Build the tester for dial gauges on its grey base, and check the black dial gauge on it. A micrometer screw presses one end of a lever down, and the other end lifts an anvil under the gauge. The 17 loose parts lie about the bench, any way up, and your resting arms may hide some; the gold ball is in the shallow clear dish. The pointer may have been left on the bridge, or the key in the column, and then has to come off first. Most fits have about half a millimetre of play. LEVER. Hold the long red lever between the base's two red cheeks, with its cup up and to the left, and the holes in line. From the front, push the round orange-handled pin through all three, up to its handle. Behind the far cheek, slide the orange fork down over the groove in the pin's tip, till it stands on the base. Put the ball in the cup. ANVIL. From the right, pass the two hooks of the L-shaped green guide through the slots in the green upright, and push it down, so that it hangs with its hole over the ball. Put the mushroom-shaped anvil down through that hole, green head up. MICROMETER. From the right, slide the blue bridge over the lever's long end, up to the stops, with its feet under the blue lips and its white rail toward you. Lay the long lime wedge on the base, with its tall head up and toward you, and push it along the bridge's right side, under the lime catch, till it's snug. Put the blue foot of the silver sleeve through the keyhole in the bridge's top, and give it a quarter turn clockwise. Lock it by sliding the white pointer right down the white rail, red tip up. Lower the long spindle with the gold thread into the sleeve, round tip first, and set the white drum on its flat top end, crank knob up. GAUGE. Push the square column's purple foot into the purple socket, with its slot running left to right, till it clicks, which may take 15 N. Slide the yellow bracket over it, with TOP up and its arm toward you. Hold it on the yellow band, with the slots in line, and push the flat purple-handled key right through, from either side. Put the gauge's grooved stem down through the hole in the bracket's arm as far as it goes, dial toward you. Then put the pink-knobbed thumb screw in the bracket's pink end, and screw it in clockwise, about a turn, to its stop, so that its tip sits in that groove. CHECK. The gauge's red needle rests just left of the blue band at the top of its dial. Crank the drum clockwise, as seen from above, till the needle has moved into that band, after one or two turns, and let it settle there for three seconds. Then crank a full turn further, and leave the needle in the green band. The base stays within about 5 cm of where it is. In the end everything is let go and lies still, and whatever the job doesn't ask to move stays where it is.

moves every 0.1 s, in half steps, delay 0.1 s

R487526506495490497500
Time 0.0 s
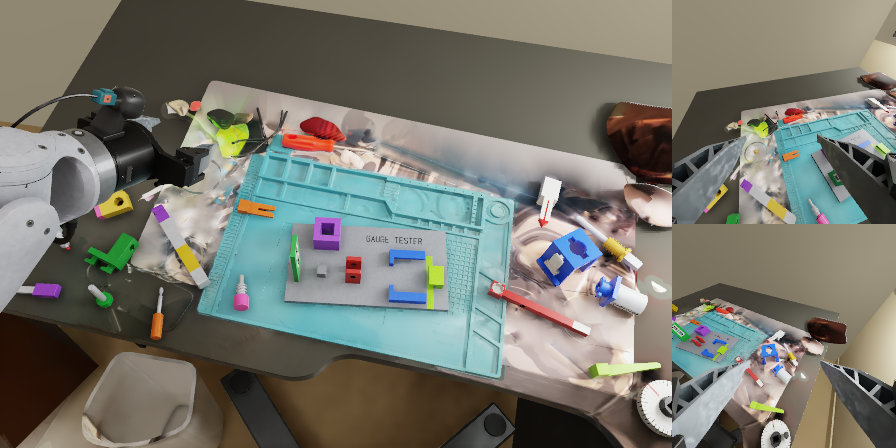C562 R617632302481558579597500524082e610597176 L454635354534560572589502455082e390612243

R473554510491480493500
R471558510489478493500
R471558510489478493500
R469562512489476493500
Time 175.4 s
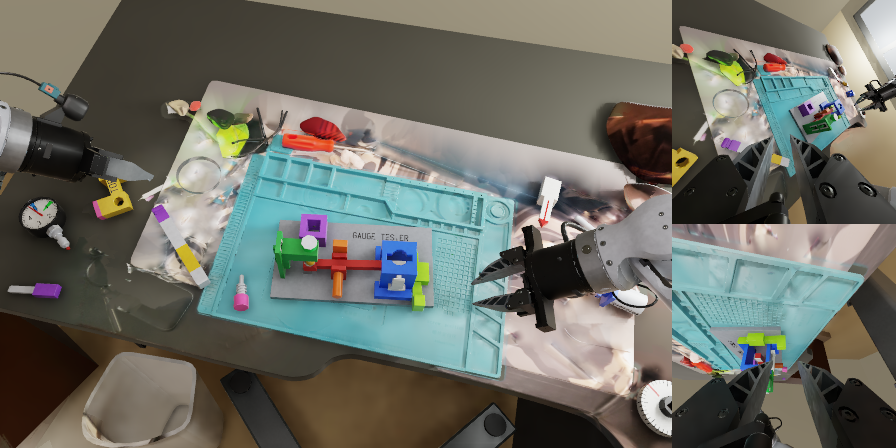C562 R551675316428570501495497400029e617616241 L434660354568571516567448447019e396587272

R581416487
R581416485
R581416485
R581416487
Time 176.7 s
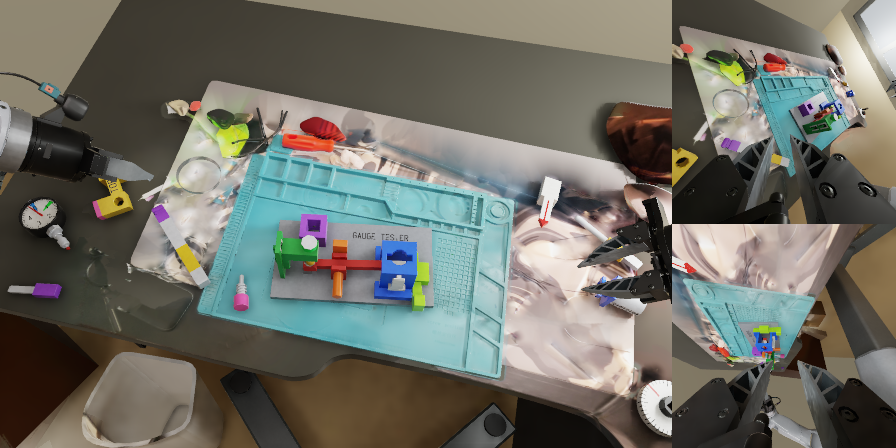C562 R574653312428570502495497400029e623604232 L434660354568571516567448447019e396587272

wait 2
Re500500498
R502500498500502500500e501502494
R507500495500504502500e501504490
R511502490498506502500e502504484
R515502490496508503500e501504480
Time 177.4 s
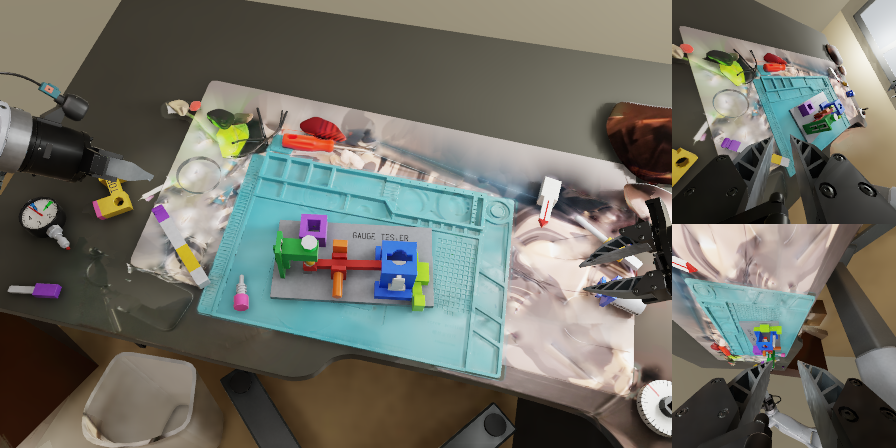C562 R575652311428569504493498400029e623605230 L434660354568571516567448447019e396587272

R518502487498510500500e503504475
R524502483498512500500e502504469
R528502480496512501500e503502465
R531502478496512499500e503500465
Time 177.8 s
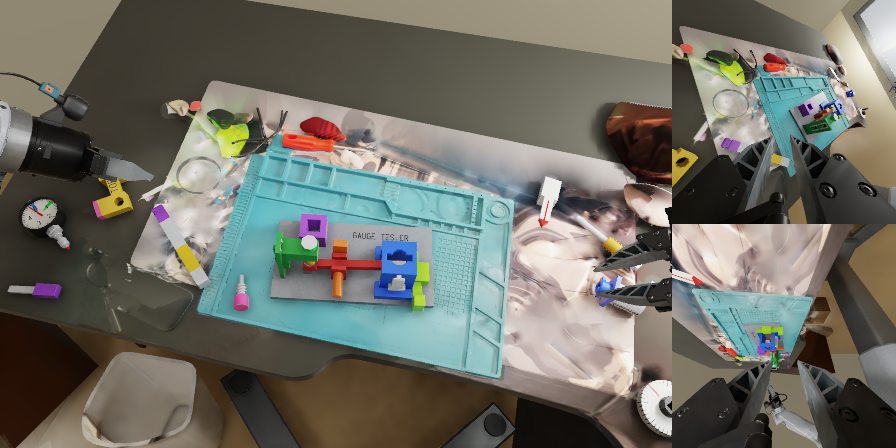C562 R579651309428568508485496401029e623605225 L434660354568571516567448447019e396587272

R533498475495514497500e503496463
R537498473495514495500e503490461
R539500472495512495500e503486463
R539498472495512493500e501482465
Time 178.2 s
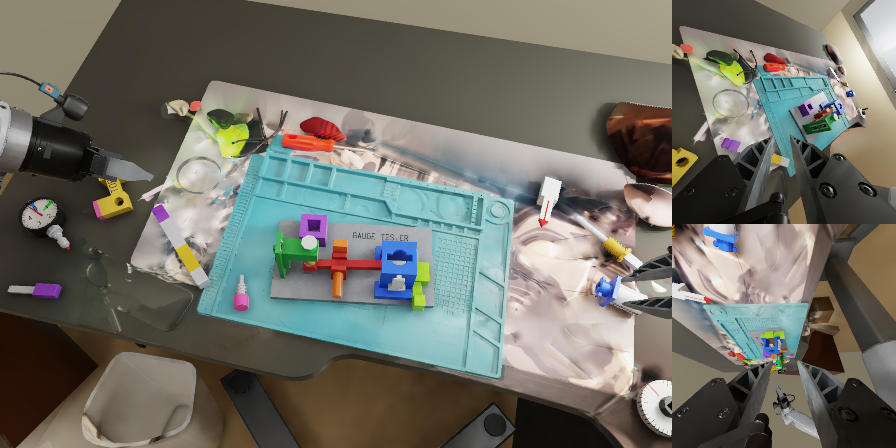C562 R586650305430570514476495403029e624604218 L434660354568571516567448447019e396587272

R535492473493512491500e502478467
R533490475492510489500e502474471
R529490476494508487500e503470477
R523488479494504487500e502468482
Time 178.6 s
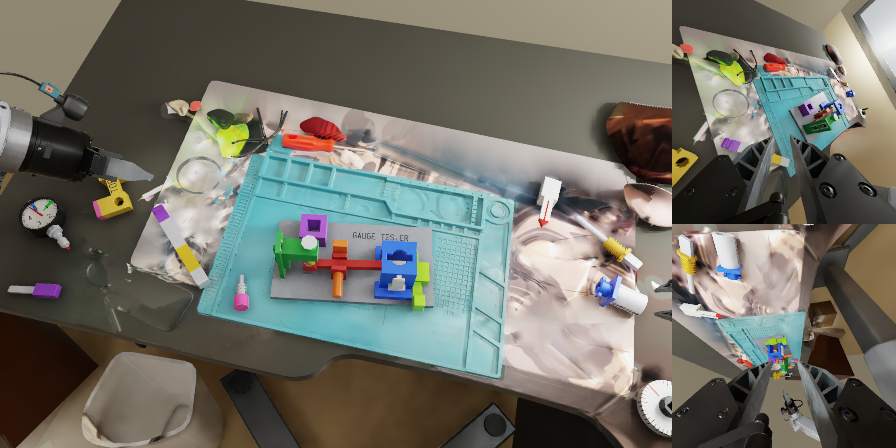C562 R592646301436575517468495405029e624599213 L434660354568571516567448447019e396587272

R515490480492502485500e502466488
R510486486494500485500e503466494
R503486490496498486500e502466498
R495488493494496487500e503468504
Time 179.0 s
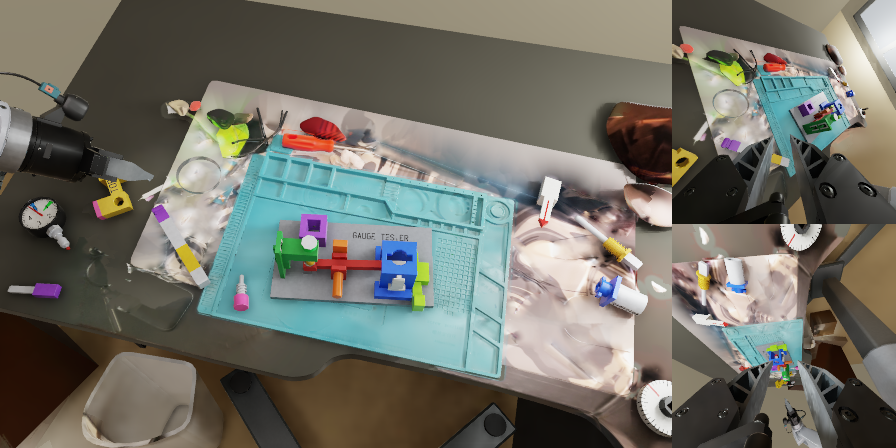C562 R595642299444581516467496406029e625593211 L434660354568571516567448447019e396587272

R487494494492494489500e502470512
R479492497494492489500e502476514
R476490501497492490500e502480516
R472490504497492492500e501484520
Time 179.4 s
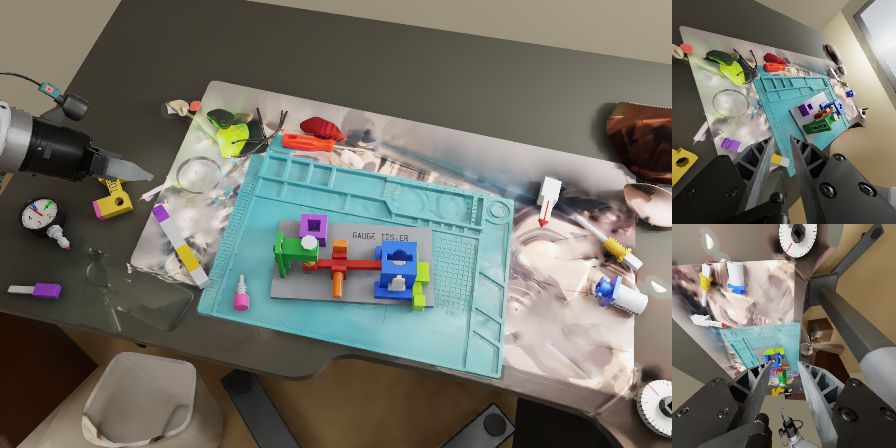C562 R592639299449585511471495405029e625588214 L434660354568571516567448447019e396587272

R468496502497490494500e501490522
R464502501495490495500e501496522
R464504499495490497500e501498522
R465506497496490499500e501500520
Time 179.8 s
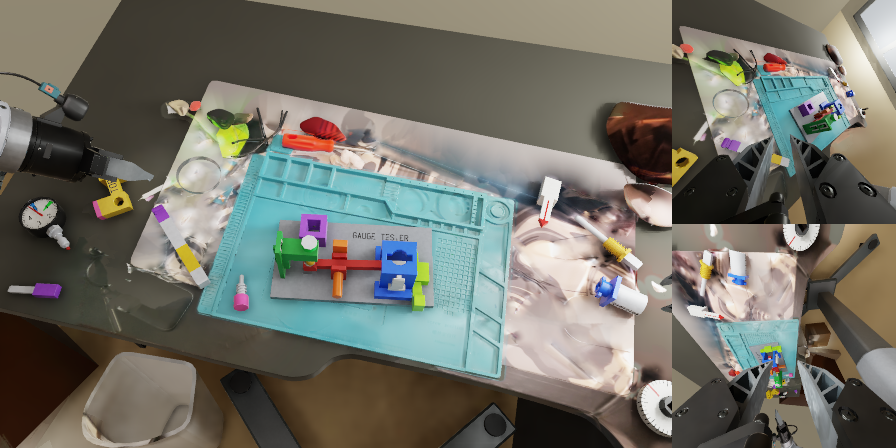C562 R585637300452587507476495403029e625586217 L434660354568571516567448447019e396587272

R469506498496492499500e500502518
R474504500498494498500e500502516
R478504499498494500500e500502512
R482504500e499502510
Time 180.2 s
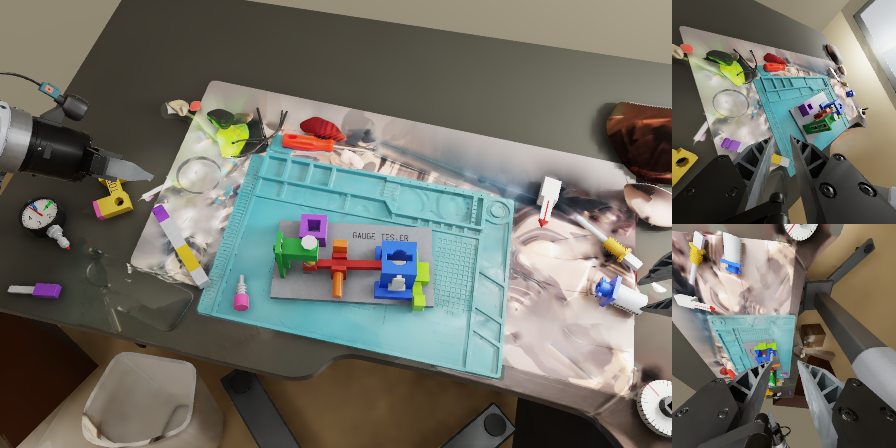C562 R580638300452587504480494402029e625586220 L434660354568571516567448447019e396587272

R488504500e499502508
R494502499e501500504
hold
hold
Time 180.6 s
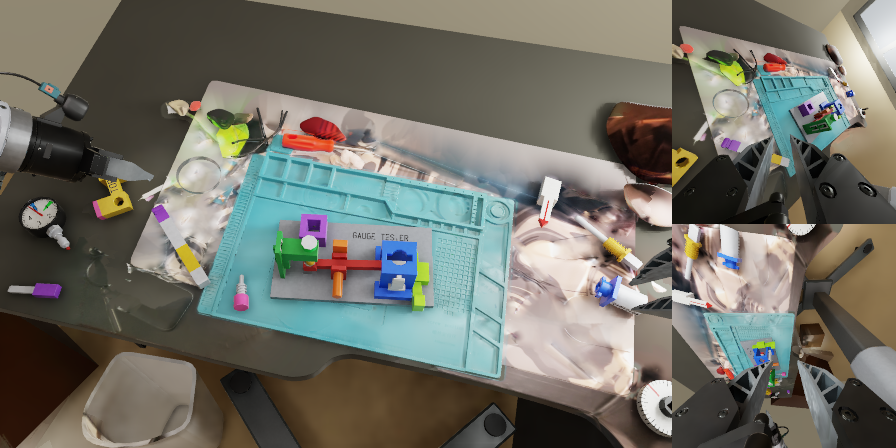C562 R579638300451587504481493402029e625586221 L434660354568571516567448447019e396587272

hold
hold
R512526513497502490510
R523552523495506480510
R526556525493508479506
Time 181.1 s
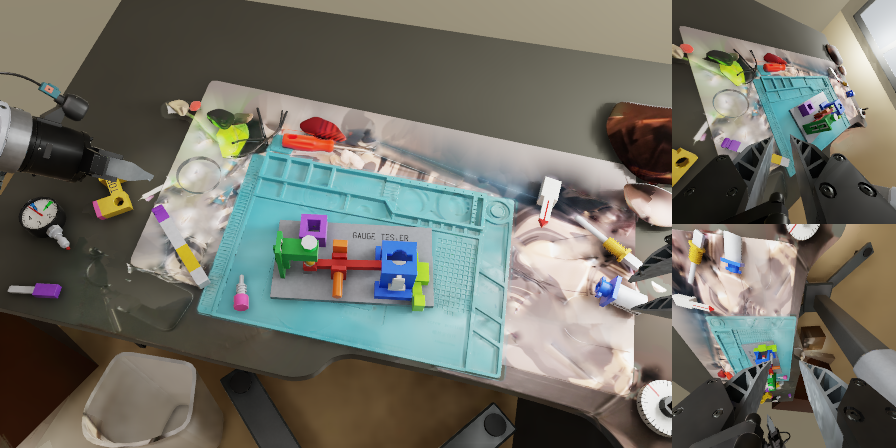C562 R582643303458590504478494403038e625585224 L434660354568571516567448447019e396587272

R526556525493508479512
R528560528493508477511
R525556523493506479506
R526556525493506481511
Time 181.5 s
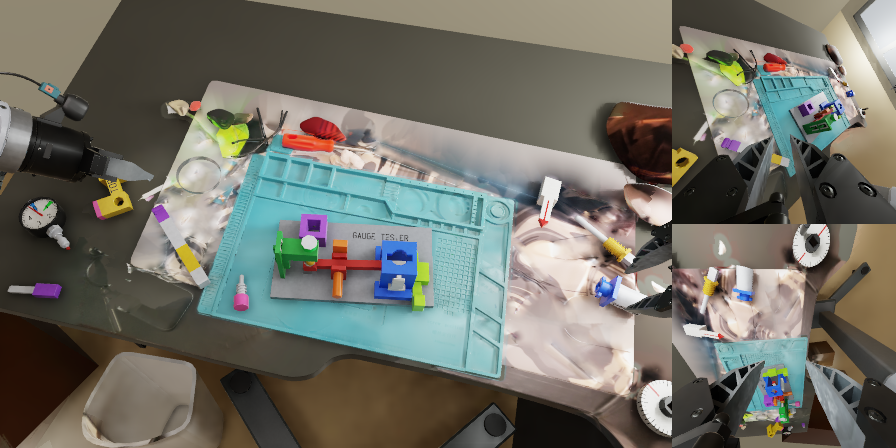C562 R587654308472596502472493404048e624585232 L434660354568571516567448447019e396587272

R530560528493508479511
R528556524493508479507
R526556525493508479500e485486553
R528560526493508477500e480488559
